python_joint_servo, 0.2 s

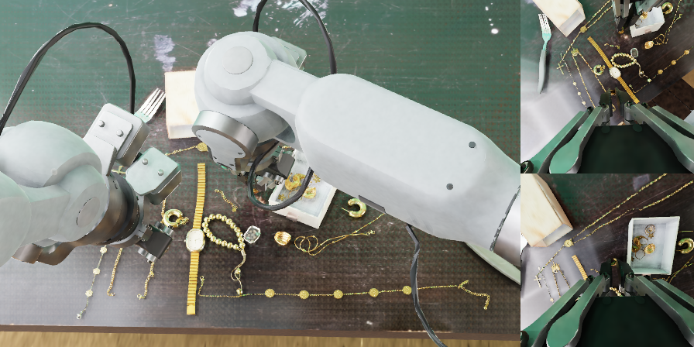R joints 13 83 -52 58 150 -7 80, 635 18 18, 21 -4 -98, -50 -86 -7, 13. L joints -59 -62 121 -96 -121 25 0, 546 134 55, 26 -22 -94, -64 -77 0, 9. Camera 106 69 885, 53 -6 -85, -11 -99 0
right.servo_j([0.227, 1.445, -0.913, 1.014, 2.610, -0.117, 1.389])
right.gripper.move(0.013)
left.servo_j([-1.035, -1.088, 2.111, -1.680, -2.120, 0.430, 0.000])
left.gripper.move(0.009)

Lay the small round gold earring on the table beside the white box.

right.servo_j([0.219, 1.446, -0.919, 1.012, 2.604, -0.117, 1.381])
right.gripper.move(0.007)
left.gripper.move(0.002)
